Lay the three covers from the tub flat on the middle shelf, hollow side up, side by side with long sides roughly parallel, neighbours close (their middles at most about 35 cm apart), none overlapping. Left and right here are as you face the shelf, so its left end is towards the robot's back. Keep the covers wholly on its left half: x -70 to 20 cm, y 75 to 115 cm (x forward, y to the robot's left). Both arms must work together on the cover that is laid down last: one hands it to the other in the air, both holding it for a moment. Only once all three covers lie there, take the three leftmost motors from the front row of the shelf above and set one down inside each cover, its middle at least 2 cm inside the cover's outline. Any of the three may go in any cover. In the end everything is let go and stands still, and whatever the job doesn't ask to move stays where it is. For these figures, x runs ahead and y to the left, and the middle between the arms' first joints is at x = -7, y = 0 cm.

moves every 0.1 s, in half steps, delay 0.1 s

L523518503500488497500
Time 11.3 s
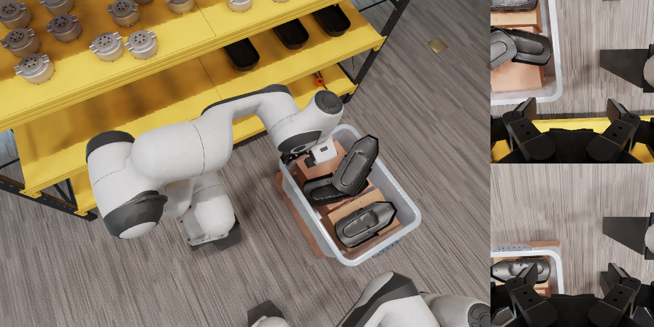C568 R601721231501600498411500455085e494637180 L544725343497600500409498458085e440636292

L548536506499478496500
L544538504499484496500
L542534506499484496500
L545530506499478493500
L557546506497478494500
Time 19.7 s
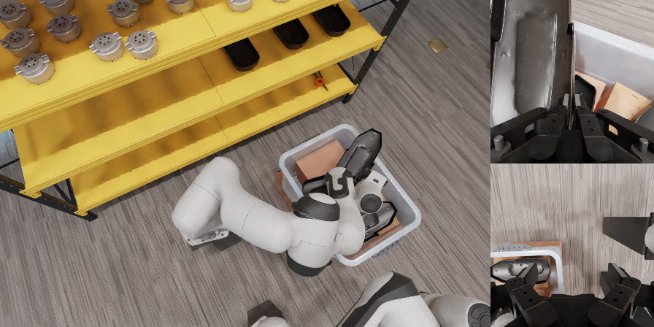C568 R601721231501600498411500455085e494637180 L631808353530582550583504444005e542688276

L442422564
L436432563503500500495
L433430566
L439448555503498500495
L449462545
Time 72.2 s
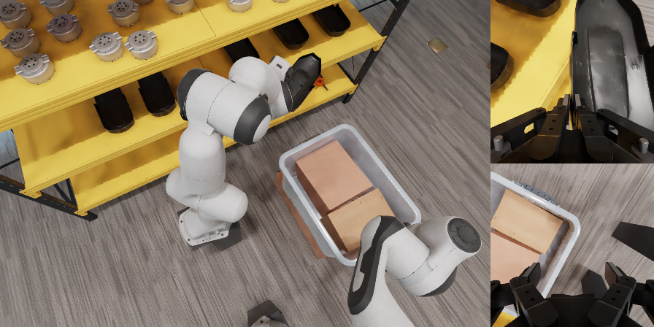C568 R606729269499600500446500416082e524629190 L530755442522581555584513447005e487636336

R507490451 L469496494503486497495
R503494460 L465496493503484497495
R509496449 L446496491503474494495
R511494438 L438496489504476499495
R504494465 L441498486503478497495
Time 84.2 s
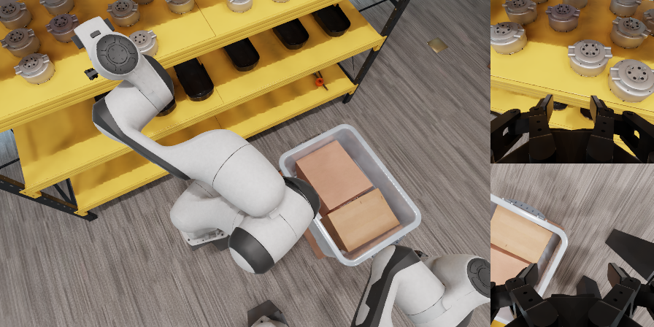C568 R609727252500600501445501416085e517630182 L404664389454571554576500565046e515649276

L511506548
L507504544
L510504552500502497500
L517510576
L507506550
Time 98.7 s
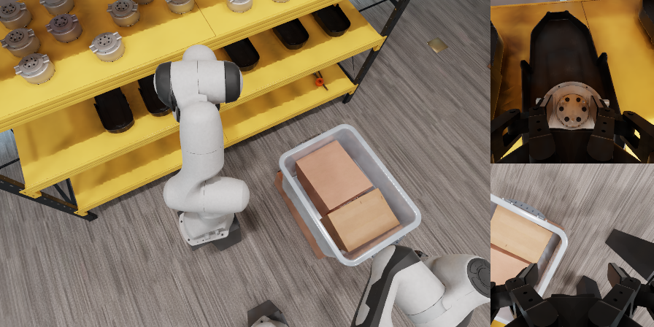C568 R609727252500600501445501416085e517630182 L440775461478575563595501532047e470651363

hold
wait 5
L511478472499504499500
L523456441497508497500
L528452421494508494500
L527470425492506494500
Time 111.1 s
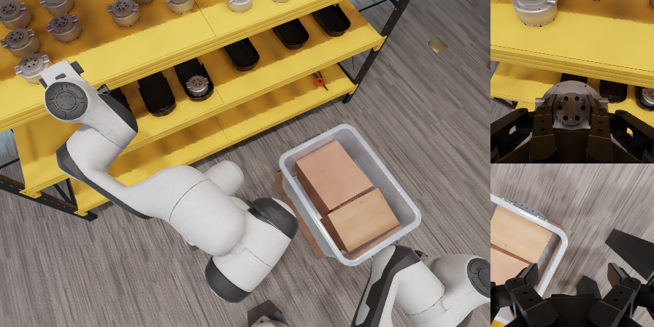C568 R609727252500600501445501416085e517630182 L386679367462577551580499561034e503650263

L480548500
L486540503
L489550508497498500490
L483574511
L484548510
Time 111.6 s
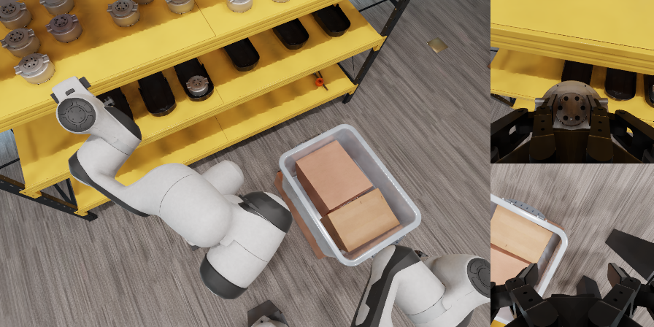C568 R609727252500600501445501416085e517630182 L382695367462578550579499561034e500647266

L490540510501498501490
L493550513
L490574518499496501490
L491550517
L496540516
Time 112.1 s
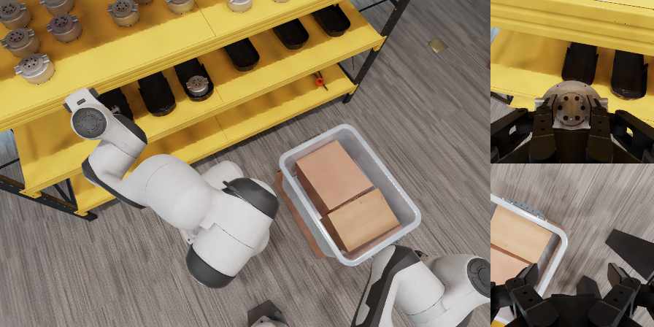C568 R609727252500600501445501416085e517630182 L380710371462579549578499563034e493641271

L499548516
L499574521501496501490
L497550520
L500538520
L504546521
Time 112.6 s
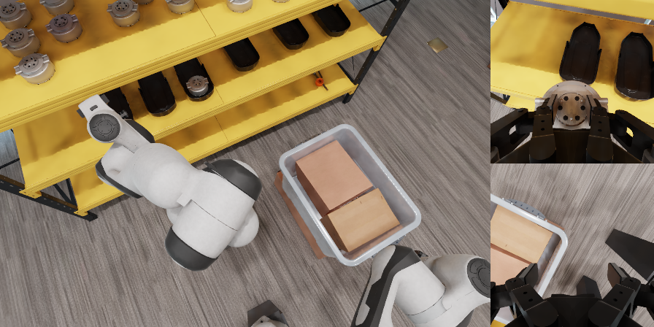C568 R609727252500600501445501416085e517630182 L379723375460578548577500564034e484635278

L507570527
L504550521
L506536523
L511542525501498501490
L520564534
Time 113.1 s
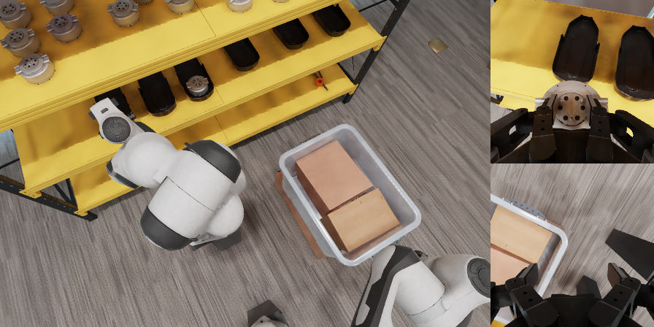C568 R609727252500600501445501416085e517630182 L381736380460578548577500564034e474632287

L513544527
L515530527
L523532531503500503490
L534550545
L524536533
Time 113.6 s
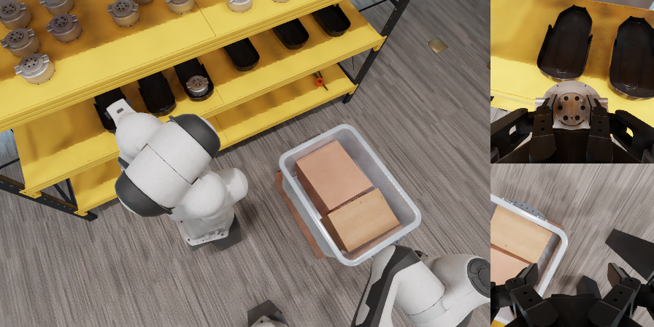C568 R609727252500600501445501416085e517630182 L387748388460578548577500564034e463630301

L521518533503502503490
L528512540503504503490
L544526555503506503490
L531522540
L521508538503502503490
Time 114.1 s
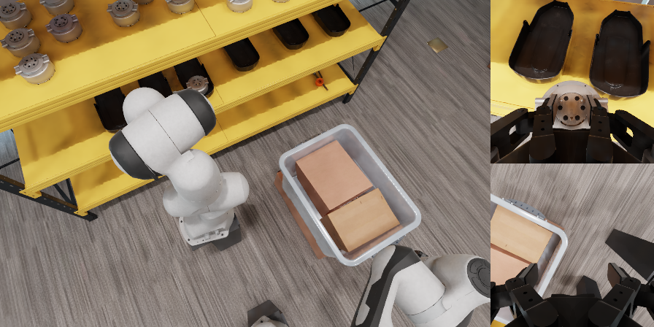C568 R609727252500600501445501416085e517630182 L396755399460577550579501562034e459630318

L525502545501506501490
L539508565501508501490
L527510544
L513508541501504501490
L511508551501508501490
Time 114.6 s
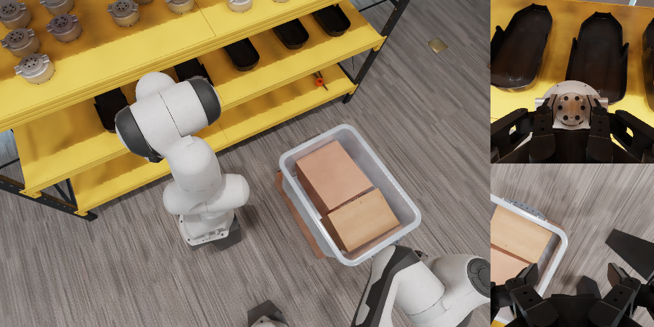C568 R609727252500600501445501416085e517630182 L402757411461576552581501558034e460632328

L515514572503510500490
L513514550501506499490
L501518541501506499490
L491522545500508500490
L490534566501508499490
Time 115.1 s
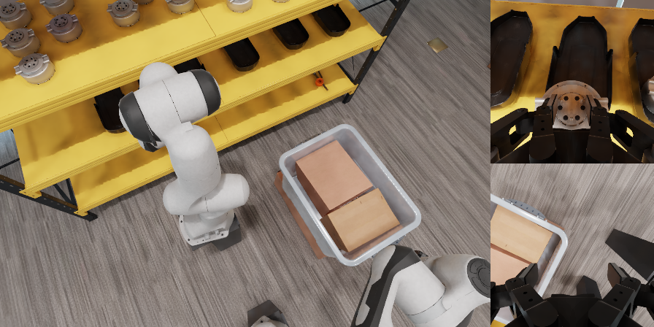C568 R609727252500600501445501416085e517630182 L404761424465576555585501552034e459636338

L494526548
L493522533501504499490
L487522521
L484528530500504497490
L490526527
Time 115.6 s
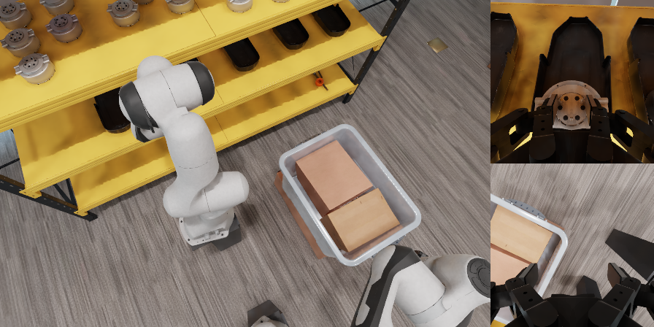C568 R609727252500600501445501416085e517630182 L401768435468576556587501549034e454642349

L497516520
L497508508501502499490
L501512507
L499514504
L497514506
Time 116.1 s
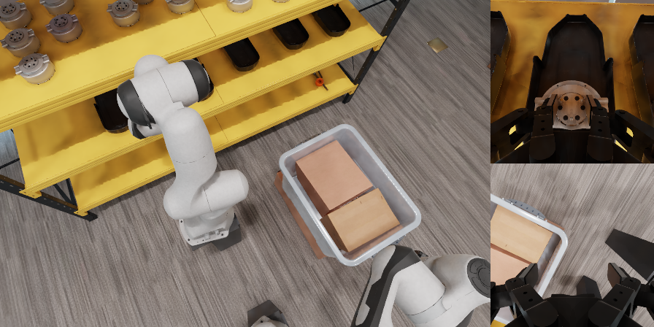C568 R609727252500600501445501416085e517630182 L399772439469576557588500547034e451646353

L501514507
L500512506
L499512504
L500506503501502499514
L501502501501502499513
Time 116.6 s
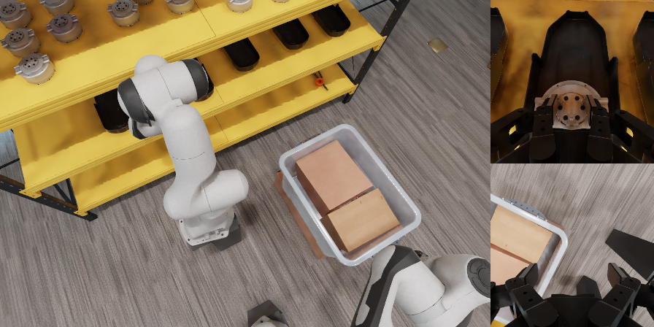C568 R609727252500600501445501416085e517630182 L398775440470576557588500547034e449648356

L503502500501500499513
L506504497499500499507
L507508496
L506506494
L503504497
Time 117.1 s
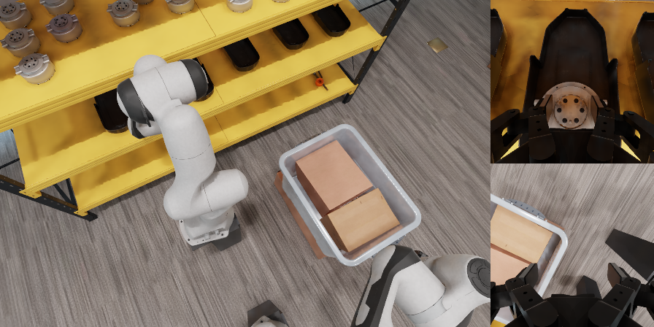C568 R609727252500600501445501416085e517630182 L398775441470576557589500546047e449648356

L503502497
hold
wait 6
L507476473499500504500
L513452445497500508500
L507450425494498508500
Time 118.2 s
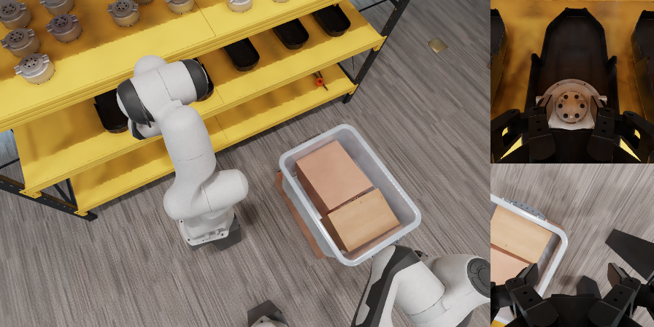C568 R609727252500600501445501416085e517630182 L399772437469576557589502546047e450647353

L496470428491498508500
L483486435490500507500
L492490458493500504500
L489488455494498503500
L478490446494498503500
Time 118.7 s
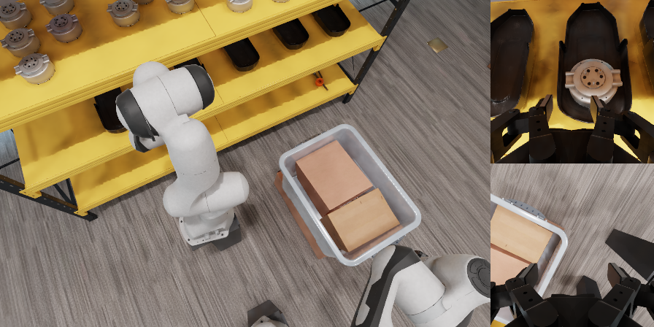C568 R609727252500600501445501416085e517630182 L398765421464577552588509546047e455638341

L472492432492498503500
L482492453494498503500
L482490462496498501500
L477492452496496501500
L466486432494496500500
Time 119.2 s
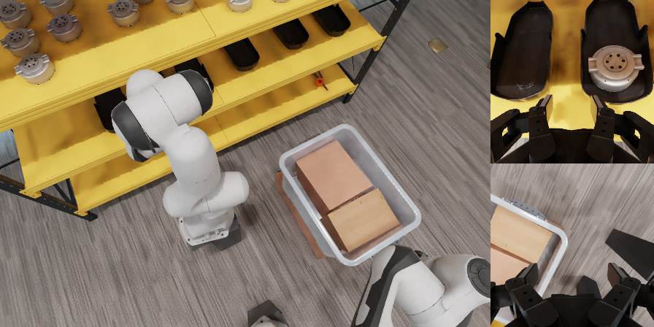C568 R609727252500600501445501416085e517630182 L392763408461579548587514548047e456634333

L479488453
L482486462497498500500
L473484456496496501500
L466476438494494500500
L479482456
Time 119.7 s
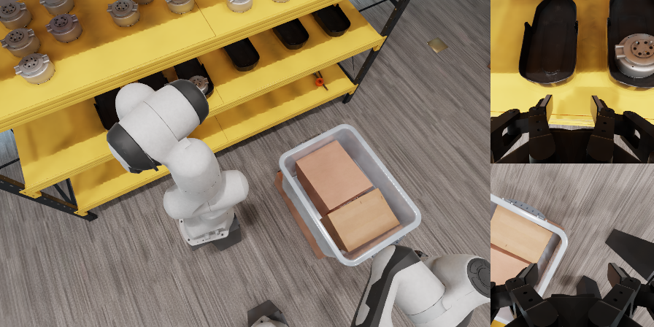C568 R609727252500600501445501416085e517630182 L385759394459580544585516550047e456631321

L482480462
L477476460499496499500
L468464442499494499500
L480474460
L479464456501496499500
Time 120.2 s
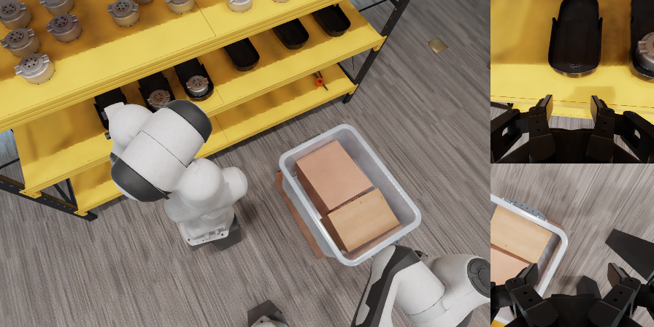C568 R609727252500600501445501416085e517630182 L378751382458581541583516553047e461630305

L466446441501494499500
L458414424501494499500
L468410433503496497500
L473410453503496497500
L470406459504496499500
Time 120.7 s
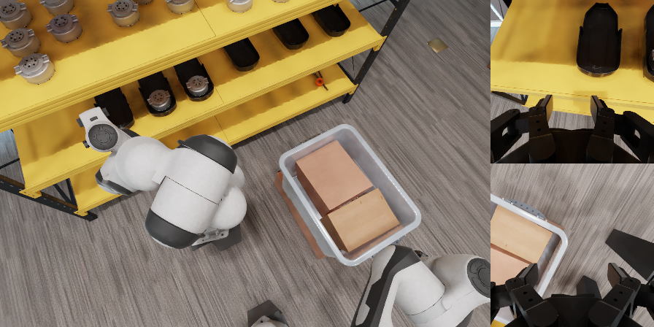C568 R609727252500600501445501416085e517630182 L370733366456580541580514558047e476632286

L475396466506496497500
L480396474506498497500
L483394489506500497500
L480392497507500499500
L480392511508502497500
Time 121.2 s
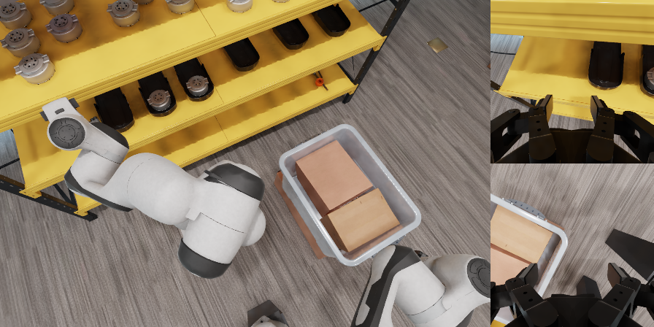C568 R609727252500600501445501416085e517630182 L363705359455577545579511560047e489638275

L480394523508504497500
L476402541508504497500e473486515
L469408551507504496500e462480527
L459424569506508497500
L452432579506508497500
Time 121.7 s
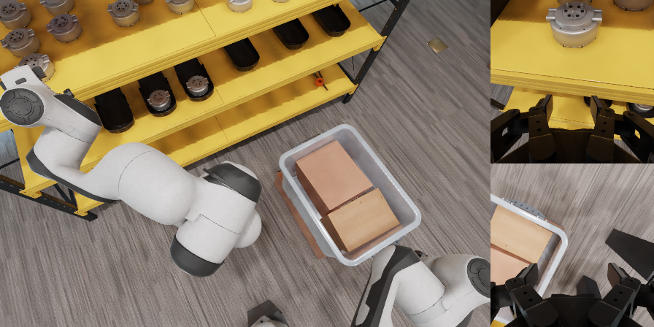C568 R609727252500600501445501416085e517630182 L357678368457574552581506558047e485636276

L450460572504506496500
L453480561501506496500
L457486554503506497500
L472488534
L469496537501502496500
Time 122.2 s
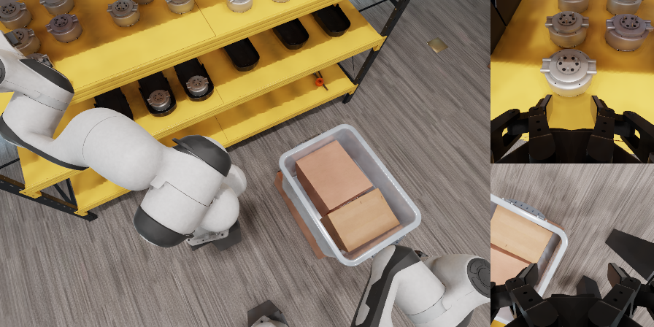C568 R609727252500600501445501416085e517630182 L346670385461573556584503554047e470631288

L462504544501504496500
L452504554
L465504544
L473502527501502499500
L477504520
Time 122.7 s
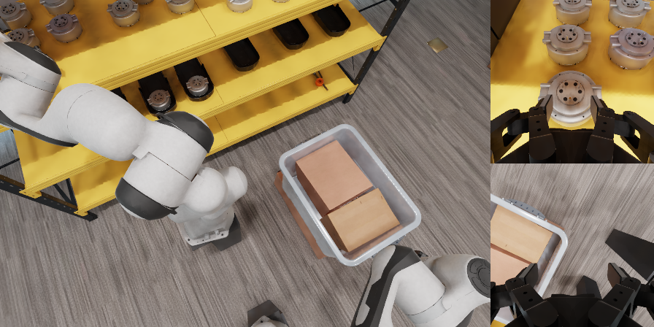C568 R609727252500600501445501416085e517630182 L337670395464574557585501552047e462630300

L476508521
L483504523
L487502516500502497500
L487502510
L486502511
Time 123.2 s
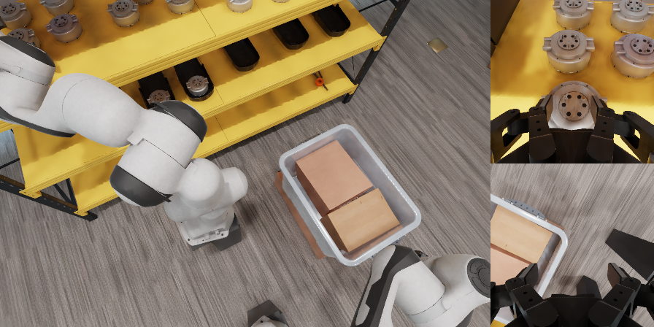C568 R609727252500600501445501416085e517630182 L333671399465574558586500552047e458630306

L489502514
L490504513
L491502508
L494500506
L499500504
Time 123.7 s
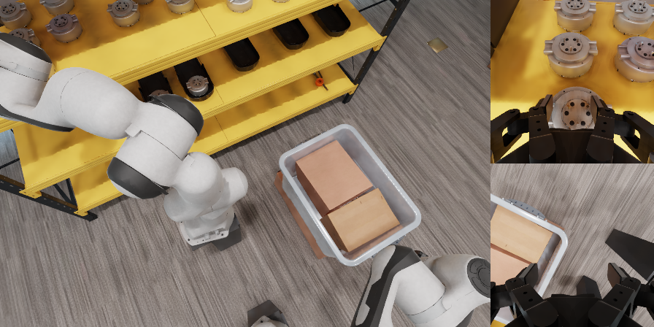C568 R609727252500600501445501416085e517630182 L331672401465574558586500551047e456630309

hold
hold
hold
hold
hold
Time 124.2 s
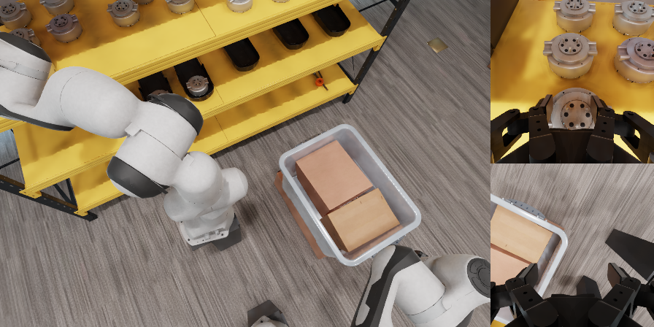C568 R609727252500600501445501416085e517630182 L330672402466574558586500551047e456630310

hold
L508504500
L517510500
L517516500
L508516500
L500514500
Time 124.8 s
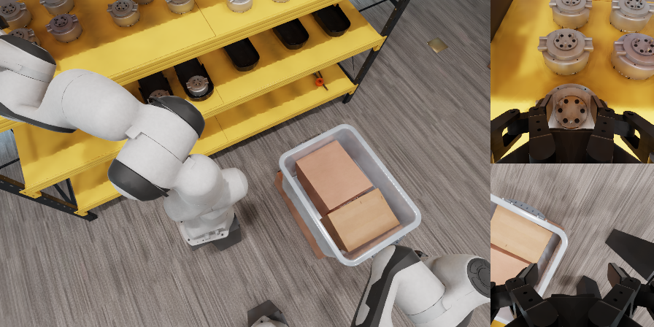C568 R609727252500600501445501416085e517630182 L333674402466574558586499551047e457630308

L500512500
L500506500
L501506499
L501506499499500499460
L501506499499500499460
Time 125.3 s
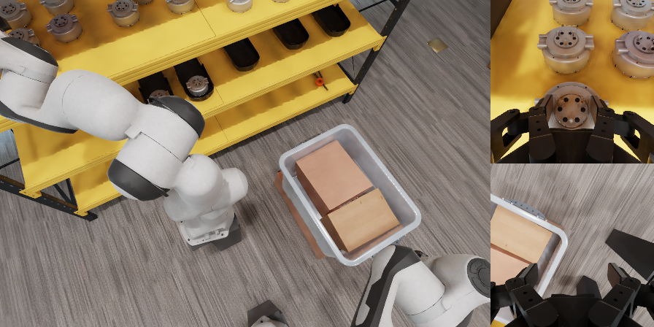C568 R609727252500600501445501416085e517630182 L332675402466574558586500551045e457630308

L503506500499500499460
L503510500497500500465
L503510500497500500466
L501508499499500499466
L501508499
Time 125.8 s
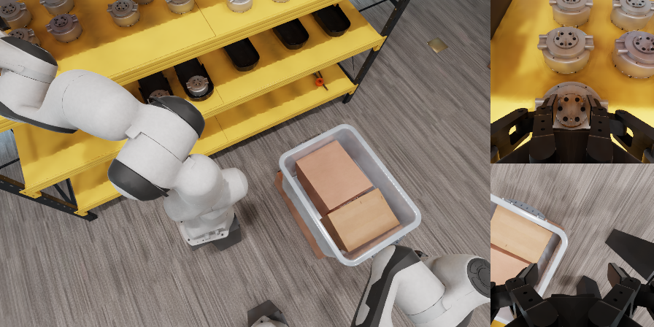C568 R609727252500600501445501416085e517630182 L333675402466574558586500551034e457630308

L501508499
L501508499
L503510500
L503500500
L501490499
L501476499
L500462500
L499466501
L500482500
L500494500
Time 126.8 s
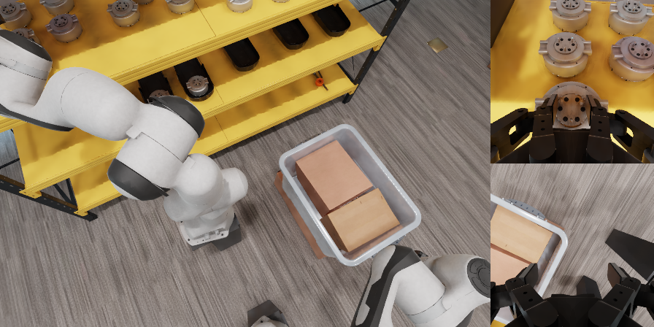C568 R609727252500600501445501416085e517630182 L333671402467575557586499551034e457630308

L499490499
L497488500
L500492500
hold
hold
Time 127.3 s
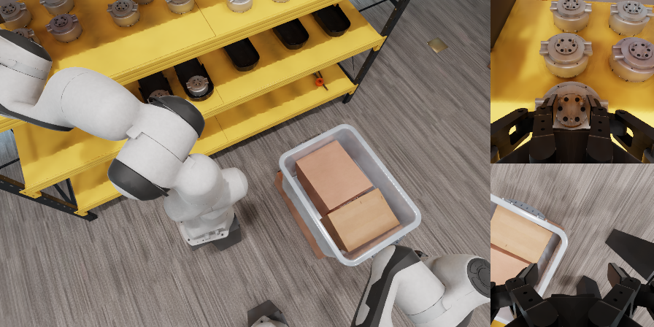C568 R609727252500600501445501416085e517630182 L333671402467575557586499551034e457630308

hold
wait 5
L507494473501498501490
L513488448501494501490
L521484428501492501490
L523484429499494501490
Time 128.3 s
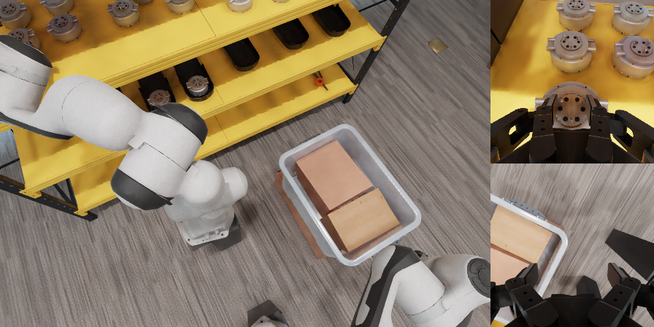C568 R609727252500600501445501416085e517630182 L334668395464574557585500553034e460630302

L521488439499494501490
L520490438500492500490
L521490434500492500490
L523490432500492500490
L517494458
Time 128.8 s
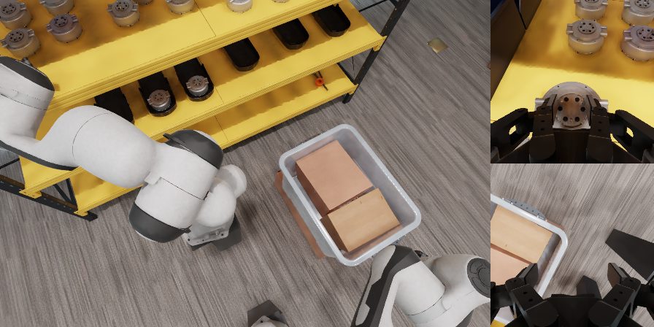C568 R609727252500600501445501416085e517630182 L339664377459573554580501559034e469631289

L517500458500494500490
L519502451500490500490
L523500429499488501490
L519498451499492501490
L517518463499490499490
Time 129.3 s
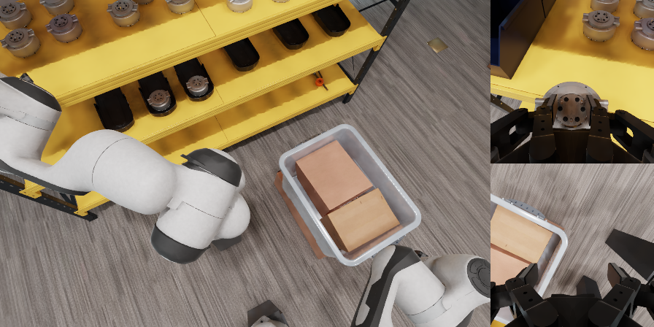C568 R609727252500600501445501416085e517630182 L344663362455573551575501566034e478634281

L518536465499486499490
L526544443497484500490
L520524460499490501490
L513534484500492500490
L510556499499490499490
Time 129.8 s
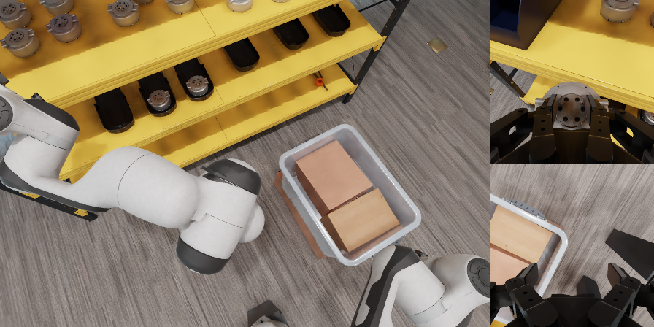C568 R609727252500600501445501416085e517630182 L348670351450574545568501573034e488637277

L514578489499488499490
L510546487500492500490
L508540497500494500490
L508554503499492499490
L510578504499490499490
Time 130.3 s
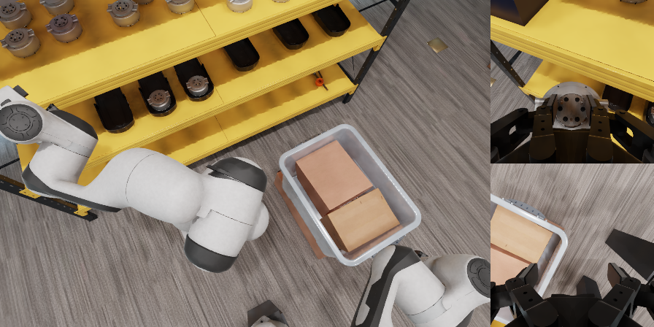C568 R609727252500600501445501416085e517630182 L351684350448575540562501578034e491637278

L506552503
L504542504499496501490
L506552508499494499490
L508578511499492499490
L503552508
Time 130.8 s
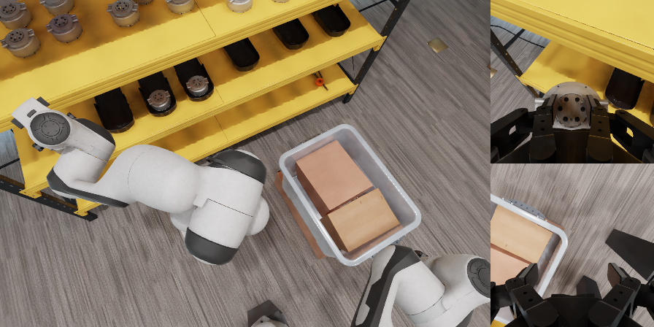C568 R609727252500600501445501416085e517630182 L354700352447576536557501582034e490635282

L503542508500496500490
L506552508499494499490
L508576514499494499490
L504552510e475490517
L504542510501498501490
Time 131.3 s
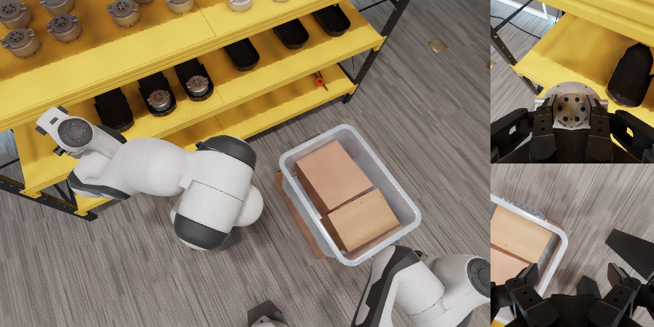C568 R609727252500600501445501416085e517630182 L355716355446577533554501584034e485632288

L507548513500496500490
L511576520
L504552516500496500490
L501540513
L507548516
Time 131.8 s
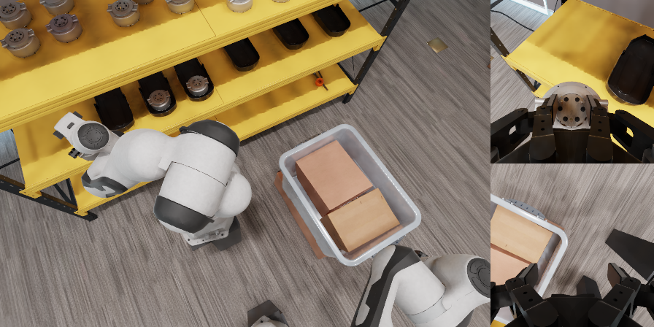C568 R609727252500600501445501416085e517630182 L357729358445577532551501586034e477630295

L511574523499496499490
L504552518
L503540520
L506542520
L513568530
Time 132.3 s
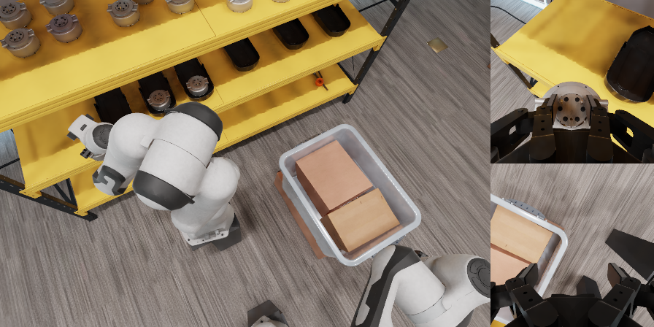C568 R609727252500600501445501416085e517630182 L359742363445577531550501587034e467629305

L508550523
L504534527501502501490
L504532535501504501490
L510552550501506501490
L506540534
